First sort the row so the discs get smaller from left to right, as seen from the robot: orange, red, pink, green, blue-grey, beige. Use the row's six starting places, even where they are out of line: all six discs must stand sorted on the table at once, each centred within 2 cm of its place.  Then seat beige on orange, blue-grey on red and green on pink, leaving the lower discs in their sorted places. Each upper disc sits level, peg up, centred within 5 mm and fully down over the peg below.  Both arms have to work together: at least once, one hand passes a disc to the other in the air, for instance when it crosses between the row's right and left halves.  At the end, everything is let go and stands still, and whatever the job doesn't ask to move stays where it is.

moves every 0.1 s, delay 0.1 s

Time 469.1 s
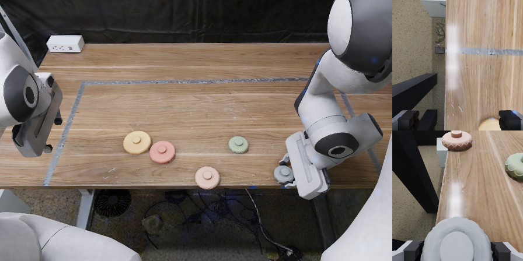C552 R569694356443582499500501600062e568544324 L408648361503600500498500600077e435529269

R499504502 L468490498500501504500
R499503502 L469491498500501504500
R499503502 L470492498500501504500
R499503502 L472492498500501504500
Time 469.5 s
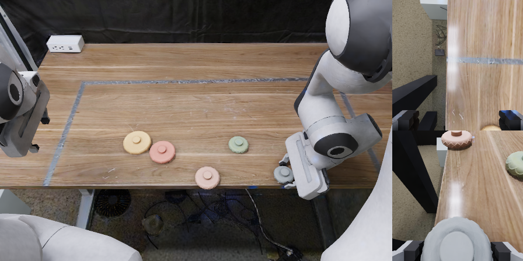C552 R569695356443582499500501600062e568544325 L401646360503600500498500600077e434529268

R500503502 L475493498499501504500
R500503501 L478494499499501504500
L478494499499502504500
L478494499499502504500
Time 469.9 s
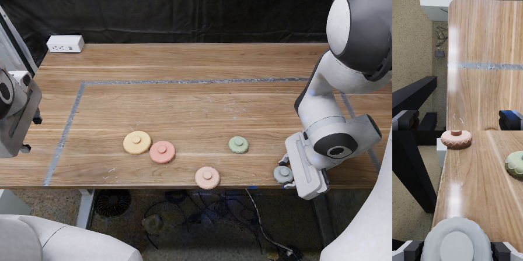C552 R569696357442582499499500600062e569545326 L397645359503600501498499600077e434529267

L478494499499501504500
L480495499499501504500
L483496500499501504500
L486497501499501504500
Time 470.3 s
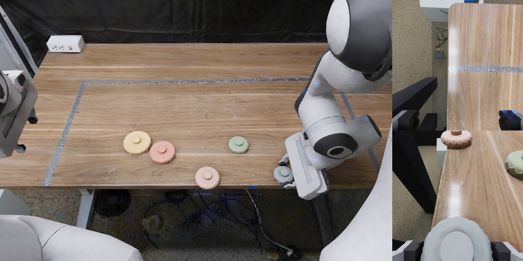C552 R569696357442582499499500600062e569545326 L395645359503600501498499600077e434529267

L487497501499501504500
L487497501499501504500
L487497501499501504500
L488498501499500503500
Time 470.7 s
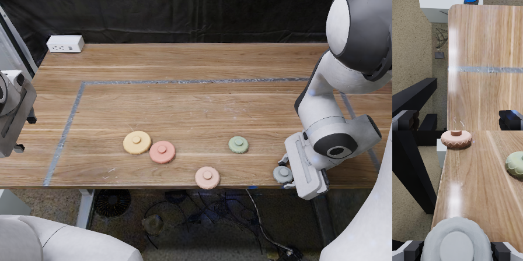C552 R569696357442581499499500600062e569545326 L394644359502600501499499600077e434529267

L491499500
L495501500
L498502500
L499502500
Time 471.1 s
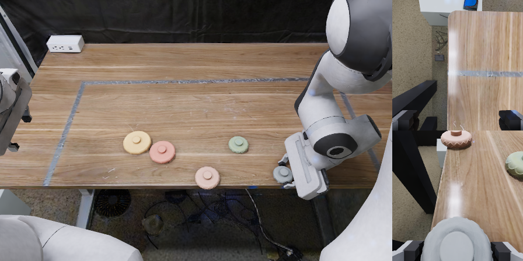C552 R569696357442581499499500600062e569545326 L392643359501600501499499600077e433529267

L500502501
hold
hold
hold
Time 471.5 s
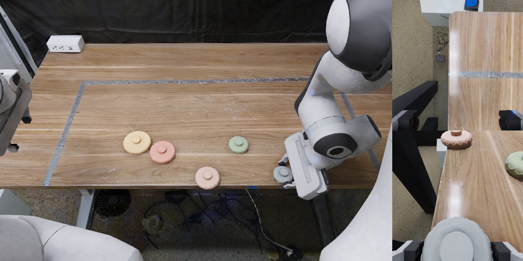C552 R569696357442581499499500600062e569545326 L391644359500600500499500600077e434529268

L502500501
L502499501
L502499501
L502499501
L502499501
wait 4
R501500500500500499514
R501500500500501499513
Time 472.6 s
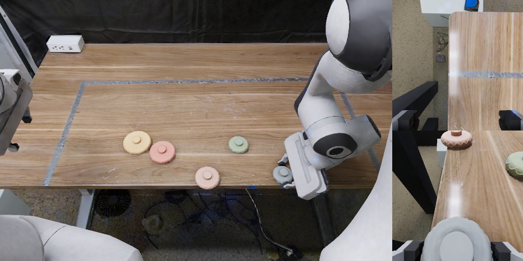C552 R568696357442581499499500600062e569545326 L391644359500600500499500600077e434529268

R501500500500501499513
hold
hold
hold
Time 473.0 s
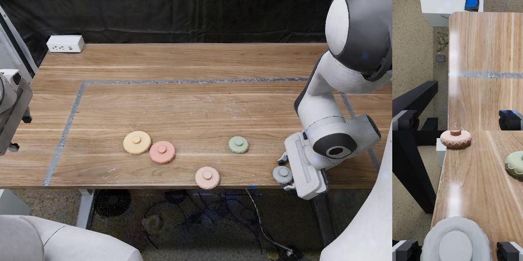C552 R569696357442582500500500600074e569545326 L391644359500600500499500600077e434529268

hold
R499491499500500498500
R499483499500500496500
R499479498500500489500
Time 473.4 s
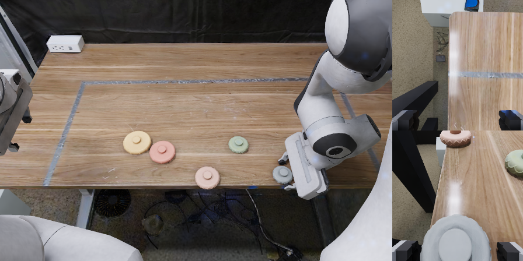C552 R569696357444583500500500600074e568545325 L391644359500600500499500600077e434529268

R498474498501500482500
R496471496501499478500
R494469495501499476500
R493470494501498476500
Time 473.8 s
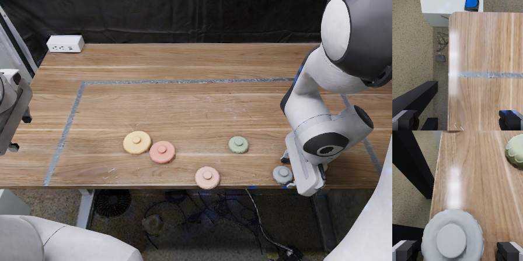C552 R571693358465594499501501600074e564542320 L391644359500600500499500600077e434529268

R495472494502499476500
R496474495502499476484
R498475495502499476484
R498480494502499484500
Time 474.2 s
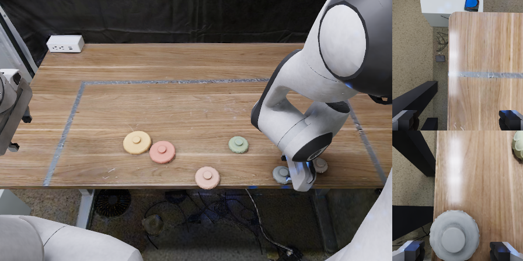C552 R570688358490599499500501600056e559538313 L391644359500600500499500600077e434529268

R498485493502500492508
R498489493
R500490495
R500491497
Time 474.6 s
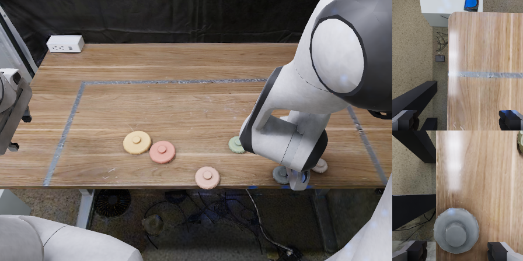C552 R570686358502600500500500600057e556537309 L391644359500600500499500600077e434529268

R499491497
R497492496501499503500
R497493497501499503500
R498495498
